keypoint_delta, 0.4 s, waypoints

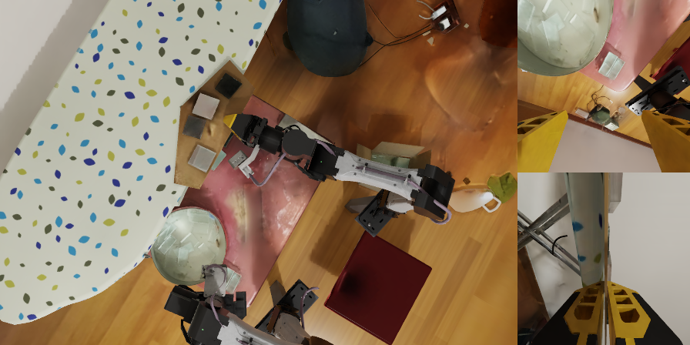R -60 970 220, -91 5 42, -5 -100 0, 2. L -94 1138 -222, 2 100 -1, 100 -2 2, 93. Camera 1304, 1 99 10, 100 -1 0

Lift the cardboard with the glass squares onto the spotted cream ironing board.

R496490502496485492497494491 L500500500495500499504500500
